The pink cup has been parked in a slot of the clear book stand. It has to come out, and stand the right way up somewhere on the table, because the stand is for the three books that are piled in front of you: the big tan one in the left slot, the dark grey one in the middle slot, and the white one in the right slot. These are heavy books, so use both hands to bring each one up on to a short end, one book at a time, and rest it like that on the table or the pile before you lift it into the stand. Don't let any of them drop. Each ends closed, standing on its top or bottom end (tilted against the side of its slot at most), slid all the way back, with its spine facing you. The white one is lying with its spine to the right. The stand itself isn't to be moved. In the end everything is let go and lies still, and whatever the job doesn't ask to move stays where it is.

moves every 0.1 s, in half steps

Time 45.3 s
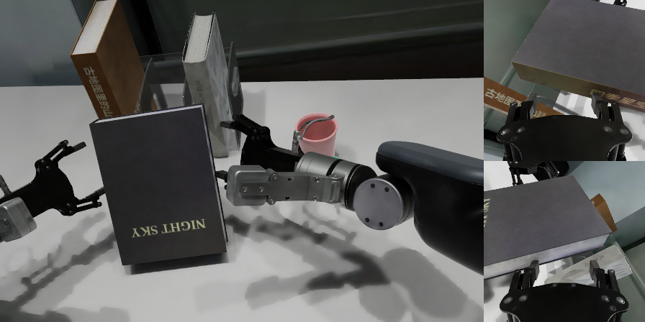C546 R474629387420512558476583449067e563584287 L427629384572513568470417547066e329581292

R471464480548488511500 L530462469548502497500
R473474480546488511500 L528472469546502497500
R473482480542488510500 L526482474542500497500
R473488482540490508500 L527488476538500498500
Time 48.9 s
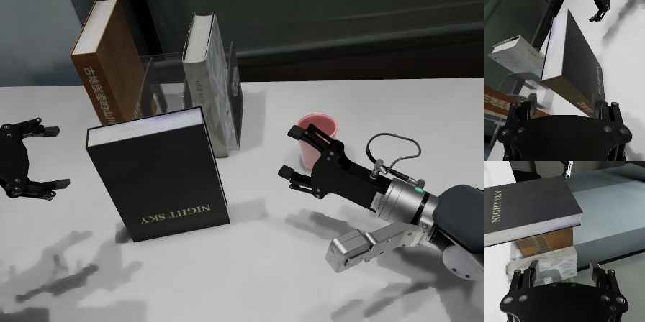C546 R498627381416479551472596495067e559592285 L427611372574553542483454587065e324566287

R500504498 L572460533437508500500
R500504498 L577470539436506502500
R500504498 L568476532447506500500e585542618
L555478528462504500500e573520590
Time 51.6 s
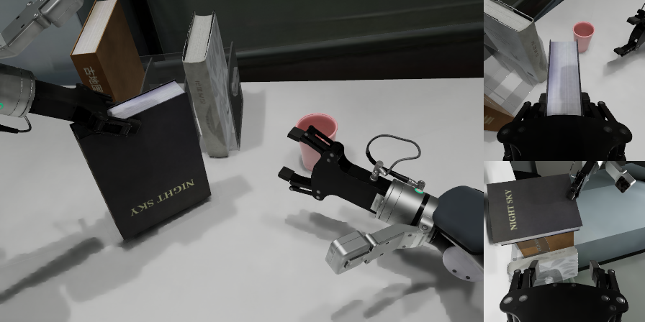C546 R498627380416479551473596494067e559592285 L446611387561569539446500584039e349591314

L495482517501438494490
L488482524504430497490e558558497
L478484530504418499490e574556505
L474486530502408500490e586546517
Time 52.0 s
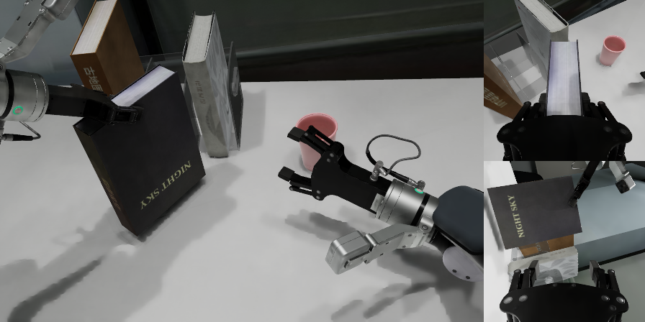C546 R498627380416479551473596494067e559592285 L446609392547566558422500563039e355598314

L473490522498412500490e564512535
L470498515494418501490e505414572
L478500501494444503490e488408565
L478494501499472508490e488438538
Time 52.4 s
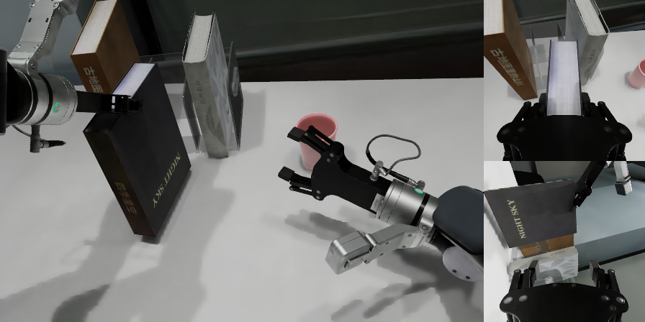C546 R498627380416479551473596494067e559592285 L444610394524568569404503529039e359592321

L487484508505494505490
L503484506
L503488504
L501488504
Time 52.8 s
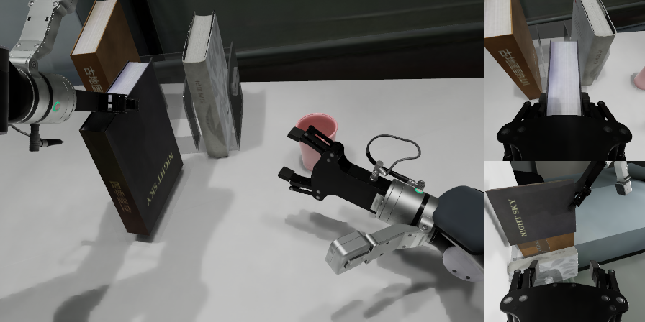C546 R498627380416479551473596494067e559592285 L442610394520568570404500527039e358590322

L501488504
L501488504
L500492502
L500494502
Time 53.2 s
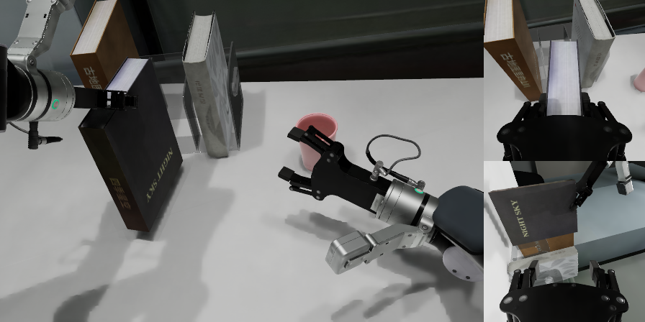C546 R498627380416479551473596494067e559592285 L442609395520568571404500527039e358589322

hold
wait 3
L503500520500496500490
L508502537500492500490
L513504561500488500490
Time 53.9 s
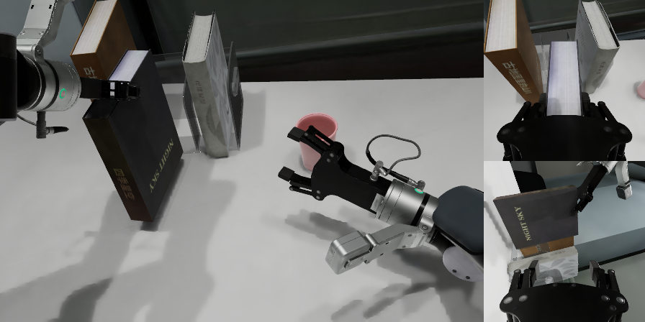C546 R498627380416479551473596494067e559592285 L443608400517567572403500523039e361589324

L517508572500486500490e540470536
L514506579500486500490e540464538
L512504579500488502490
L510506579500488502490
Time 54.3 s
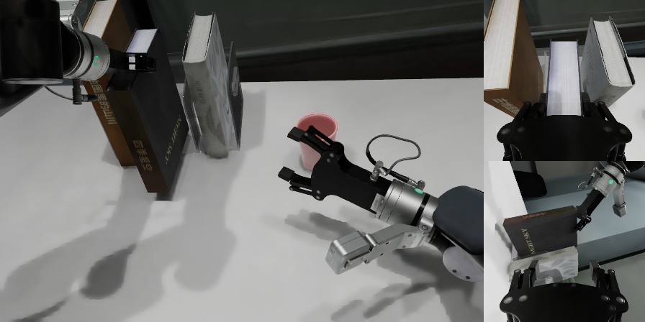C546 R498627380416479551473596494067e559592285 L446609416511567574401500514039e370584331

L512510575498488500490
L509512573498490500490
L509512573500492502490
L505512560500492502490
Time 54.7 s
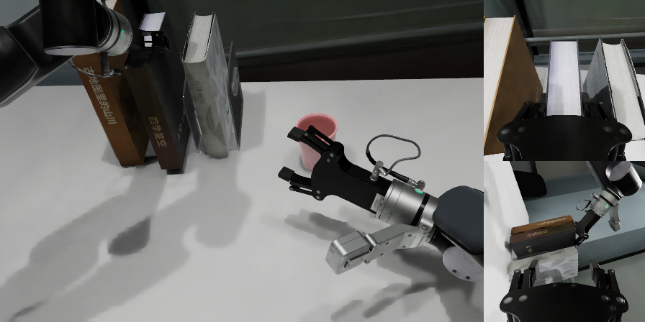C546 R498627380416479551473596494067e559592285 L448611431506567574400501508039e380581335

L503510546500494502490
L502512528
L501514518
L501512508498500500519
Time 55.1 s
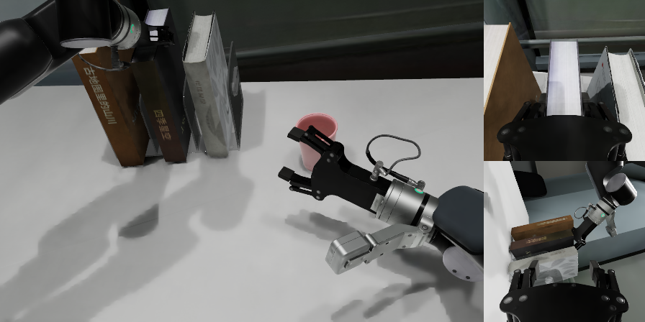C546 R498627380416479551473596494067e559592285 L448613436505567574400500506039e385579336

L500504502500500500519
L500504500500500500516
L499514496
L499516496
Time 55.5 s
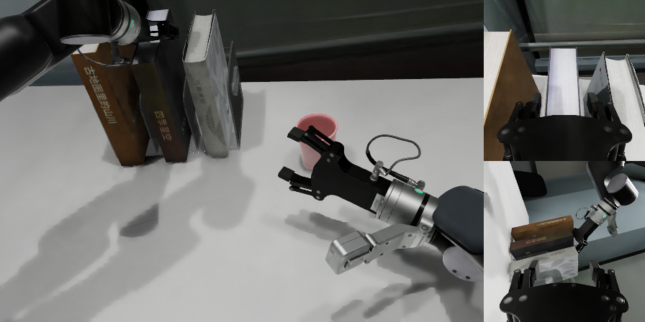C546 R498627380416479551473596494067e559592285 L449612437505566575400501506055e385579336

L497516494
L497514496
L500510498
L500504498
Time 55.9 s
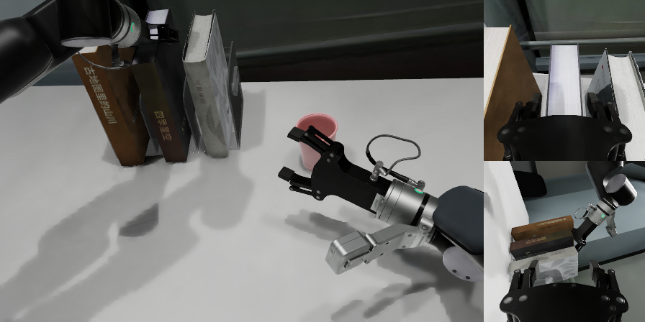C546 R498627380416479551473596494067e559592285 L448613437505566575400500506055e385579336

hold
hold
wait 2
L500476484
L499450470
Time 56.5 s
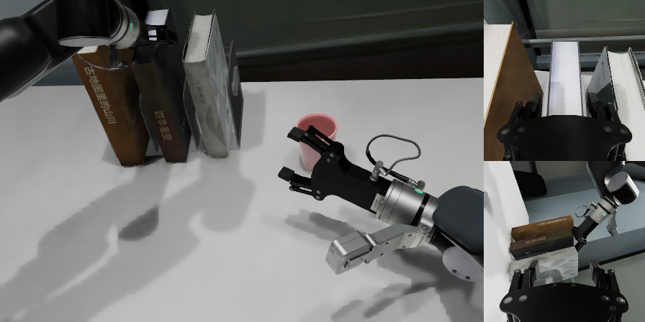C546 R498627380416479551473596494067e559592285 L448611434504567574400500506056e383579336

L501438439
L497440413
L488466384502504498500
L479484368500508498500
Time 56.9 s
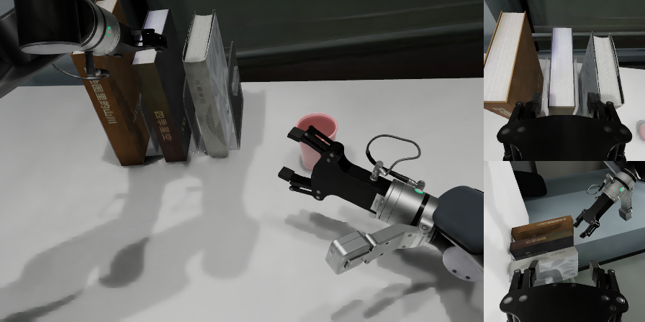C546 R498627380416479551473596494067e559592285 L447604414507568573400503507056e371576333

L433494383503520506511e354404462
L402496404507532505511e340450422
L380510419502538502507
L377516428500540500500
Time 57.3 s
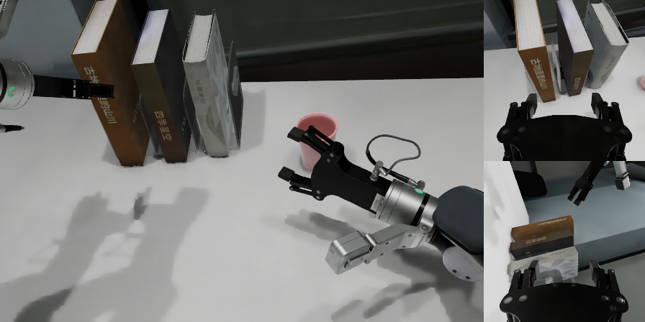C546 R498627380416479551473596494067e559592285 L429604394524567570405501532066e342564319

L397516447500528500500
L423510461500518500500
L465504481500510500500
L483500497
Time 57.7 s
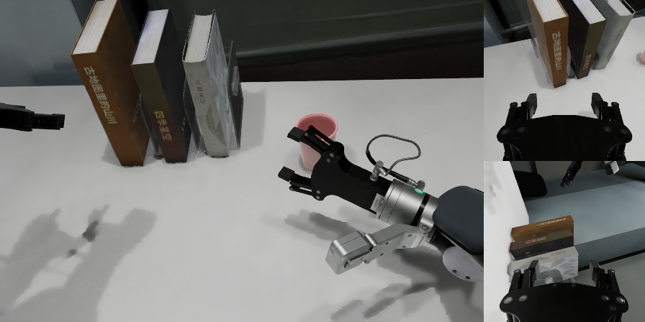C546 R498627380416479551473596494067e559592285 L416606388532567567410501543066e328562301

hold
hold
hold
hold
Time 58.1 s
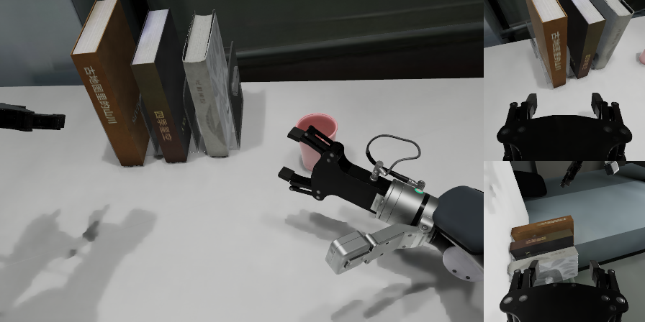C546 R498628380416479551473596494067e559592285 L416606388532567567410501543066e328562301

hold
hold
hold
hold
